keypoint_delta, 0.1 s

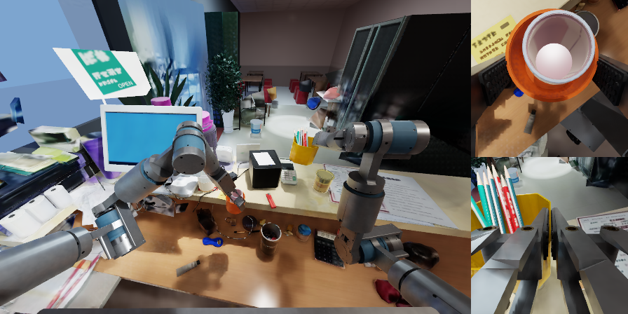R 334 320 568, 30 50 81, 92 9 -39, 2. L -3 484 411, 28 93 25, 66 1 -75, 69. Base. Camera 839, 0 56 83, 100 1 0

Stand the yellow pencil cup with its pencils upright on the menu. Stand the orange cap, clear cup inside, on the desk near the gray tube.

R615536506531503487520503486 L500500500491500511510500489 B500500501
